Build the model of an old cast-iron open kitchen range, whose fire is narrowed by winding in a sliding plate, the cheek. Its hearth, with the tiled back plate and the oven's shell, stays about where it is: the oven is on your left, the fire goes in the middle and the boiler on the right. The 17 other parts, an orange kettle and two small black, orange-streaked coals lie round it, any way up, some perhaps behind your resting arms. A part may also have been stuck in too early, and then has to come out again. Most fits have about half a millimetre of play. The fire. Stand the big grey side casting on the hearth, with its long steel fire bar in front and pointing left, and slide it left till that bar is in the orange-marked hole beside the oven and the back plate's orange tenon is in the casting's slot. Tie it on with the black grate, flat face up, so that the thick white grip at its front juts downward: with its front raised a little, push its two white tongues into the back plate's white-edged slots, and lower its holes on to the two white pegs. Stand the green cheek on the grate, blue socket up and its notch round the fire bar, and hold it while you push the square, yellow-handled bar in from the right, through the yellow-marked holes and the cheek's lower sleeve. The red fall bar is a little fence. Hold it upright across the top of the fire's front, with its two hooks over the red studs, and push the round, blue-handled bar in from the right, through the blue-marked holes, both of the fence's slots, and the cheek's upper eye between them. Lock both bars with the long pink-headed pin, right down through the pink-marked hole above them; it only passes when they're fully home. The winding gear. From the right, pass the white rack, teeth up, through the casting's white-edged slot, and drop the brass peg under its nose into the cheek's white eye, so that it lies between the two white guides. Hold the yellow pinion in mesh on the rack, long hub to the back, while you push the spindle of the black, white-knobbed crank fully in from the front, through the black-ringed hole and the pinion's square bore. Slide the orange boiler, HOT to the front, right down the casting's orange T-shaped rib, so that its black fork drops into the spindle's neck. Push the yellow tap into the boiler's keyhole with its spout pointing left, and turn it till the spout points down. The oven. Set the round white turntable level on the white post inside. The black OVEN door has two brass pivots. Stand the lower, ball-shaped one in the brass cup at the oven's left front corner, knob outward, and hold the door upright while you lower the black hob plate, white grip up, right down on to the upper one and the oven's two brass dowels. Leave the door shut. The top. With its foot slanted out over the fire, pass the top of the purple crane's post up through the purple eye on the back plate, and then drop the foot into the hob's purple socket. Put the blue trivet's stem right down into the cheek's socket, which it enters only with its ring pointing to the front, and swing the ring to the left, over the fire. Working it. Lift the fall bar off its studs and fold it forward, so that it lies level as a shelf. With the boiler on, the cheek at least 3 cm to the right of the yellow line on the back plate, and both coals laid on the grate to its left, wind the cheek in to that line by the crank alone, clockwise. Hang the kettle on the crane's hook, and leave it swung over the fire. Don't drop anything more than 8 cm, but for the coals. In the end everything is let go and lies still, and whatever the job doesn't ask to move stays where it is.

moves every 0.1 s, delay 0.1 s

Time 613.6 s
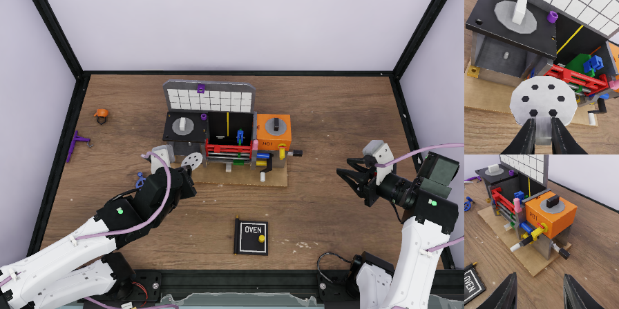C559 R565682348436538567571497570033 L473700355529548582589455495012

R499495499499498503500 L483538516521496536490
R499495499499498503500 L483527519519496529490
R499495499499498503500 L483520521517495525490
R499496499499498503500 L491502542515496515490
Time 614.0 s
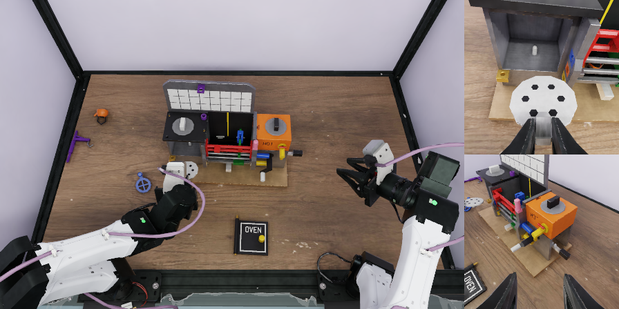C559 R565682348435538566571498570033 L469718358514545588599489490012

R499498498 L498489562513497507490
R499499498 L500481568511498501490
R499499498 L510475564510502498490
L515473549509504497490
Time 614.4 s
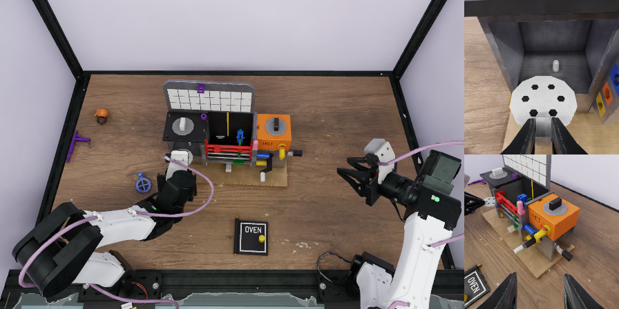C559 R565681348434537565570500571033 L465722374504541591600500496012

L512481537507504499490
L507488523504503500490
L503493515
L501494509
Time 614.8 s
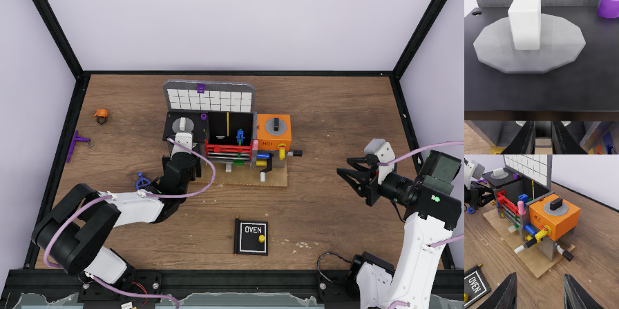C559 R565681348434537565570500572033 L469718384508536593600497493012

L501493507
L500493506
L499493506
L499493505
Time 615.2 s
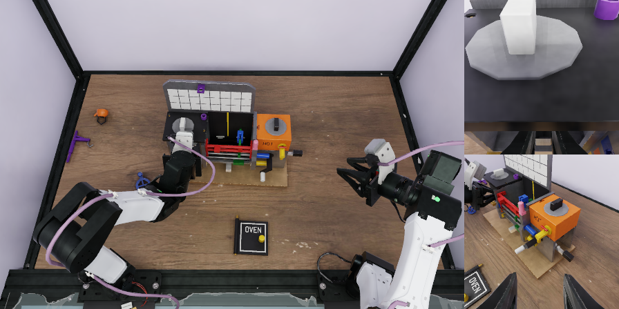C559 R565681348434537565570500572033 L470718385509536593600497491012

L499494505
L499494505
L499494505
L499494505
L499494505
L499494505
L498496503
L497499501
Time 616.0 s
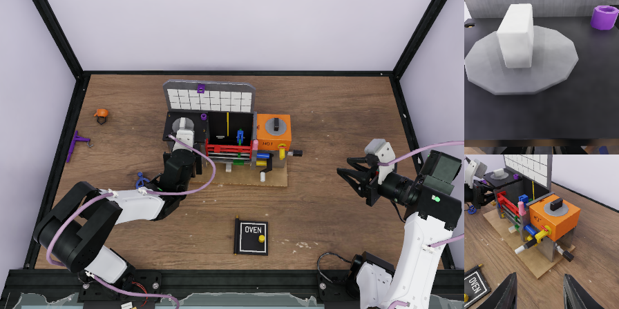C559 R565681348434537565570500572033 L470717386510535593600497491012

L497500500
L497500500
L497501500
L498501500
L498500500
L498501500
L498500500
L498500500
L498500500
L498500500
L497500500
L498500500
L497503500
L497505500
L497508500
L497510500500498501490
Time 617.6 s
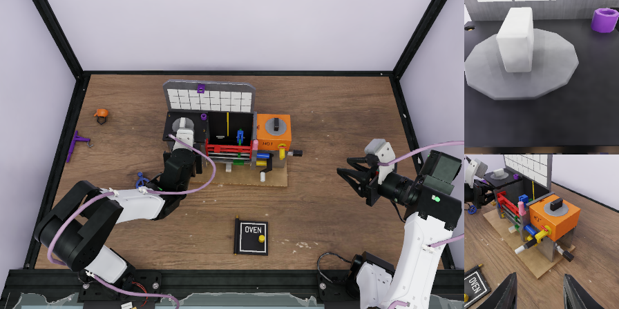C559 R565681348434537565570500572033 L470717387509535593600498491012

L496511499
L496511498
L495508497
L495507497
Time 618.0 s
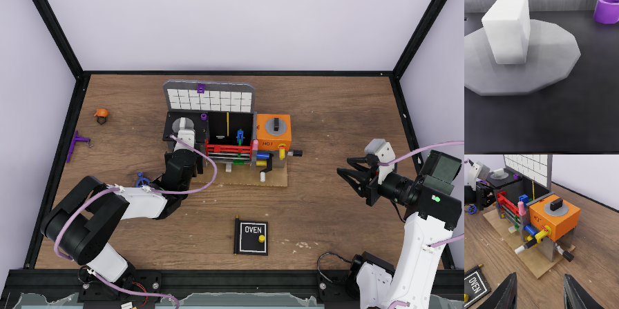C559 R565681348434537565570500572033 L470719388509534593600497491012

L494507496
L494508495
L494508495
L494508495
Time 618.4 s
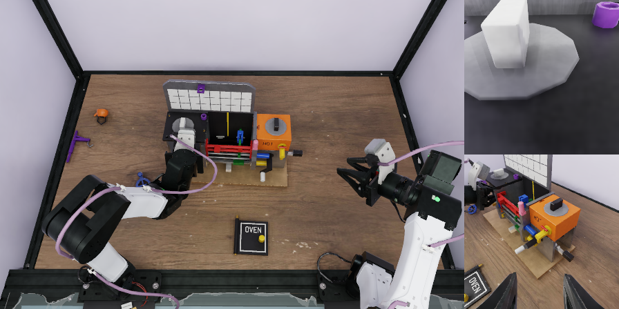C559 R565681348434537565570500572033 L471719388509533594600497491012

L494508495
L494509495
L494509495
L494509495
L494508495
L494508495
L494508495
L495508495
L495508495
L495508495
L495508495
L495508495
L495508495
L495507495
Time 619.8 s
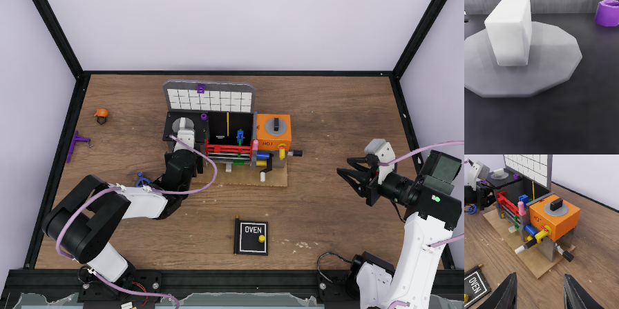C559 R565681348434537565570500572033 L470719388509533594600497492012

L496506496
L498503498
L499501499
L499501499
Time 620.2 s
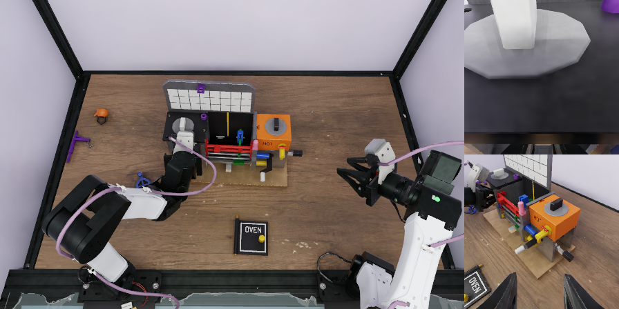C559 R565681348434537565570500572033 L469720387508535594600498493012

L499501499
L499501499
L499501499
L499501499
L499501499
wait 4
L500503499
L501506499
L501507499
L502507500
L501509500
L501510499499500499490
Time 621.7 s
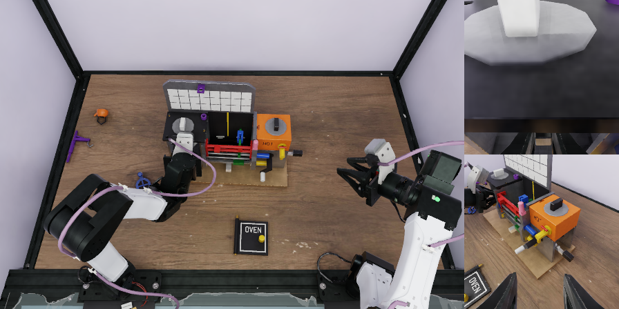C559 R565681348434537565570500572033 L469721387507534594600498493012

L501512499
L501514498
L501516498
L500500500500500500490
